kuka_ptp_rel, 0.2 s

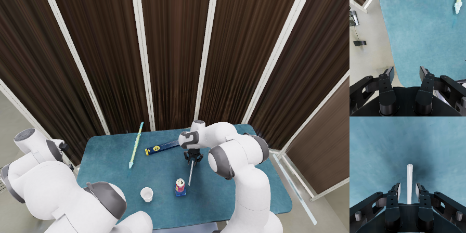R joints 18 26 -4 -122 15 129 -27, 467 -100 42, -33 9 -94, -26 -97 0, 32. L joints 33 -15 15 -135 4 120 7, 305 595 290, 0 0 -100, -12 -99 0, 50. Camera -111 60 1139, 68 -4 -73, -5 -100 1

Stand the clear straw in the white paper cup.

R: PTP_REL {A1 0.02, A2 -0.09, A3 0.07, A4 -0.84, A5 0.13, A6 0.76, A7 -0.13}
L: GRIP(50.3)
